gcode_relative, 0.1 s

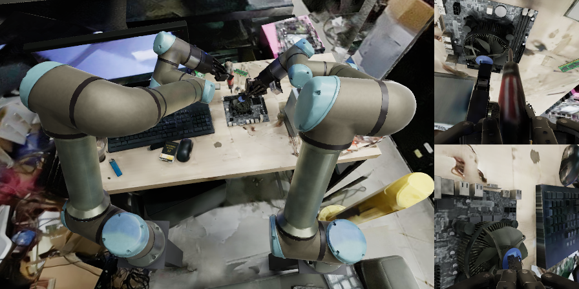R 602 -51 83, -13 66 -74, -14 73 67, 0. L 632 21 183, 20 -73 -65, 93 35 -9, 29. Camera -109 43 967, 47 2 -88, 3 -100 0

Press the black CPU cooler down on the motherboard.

T1 G91 G1 X0.0 Y0.0 Z0.0 A0.0 B0.0 C0.0 S0.1
T2 G91 G1 X-0.3 Y-0.3 Z-6.4 A0.0 B0.0 C0.0 S0.4
